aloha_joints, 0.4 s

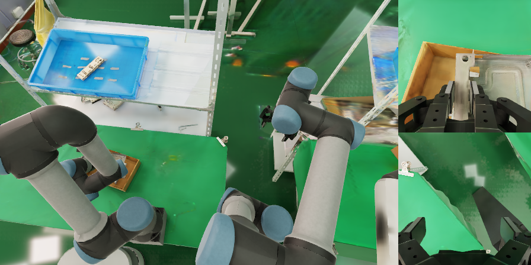R joints -203 -118 117 -88 -91 18, 319 -245 557, -2 -1 -100, -66 -75 3, 85. L joints -141 -56 147 -206 -113 40, 297 539 215, 54 -7 -84, -11 -99 1, 18. Camera -158 37 1311, 51 1 -86, 6 -100 3
[-2.461, -0.970, 2.571, -3.590, -1.970, 0.699, 0.21, -3.541, -2.054, 2.039, -1.543, -1.589, 0.320, 1.00]

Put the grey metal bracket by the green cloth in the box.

[-2.424, -0.907, 2.493, -3.467, -2.008, 0.917, 0.00, -3.541, -2.054, 2.039, -1.543, -1.589, 0.320, 1.00]
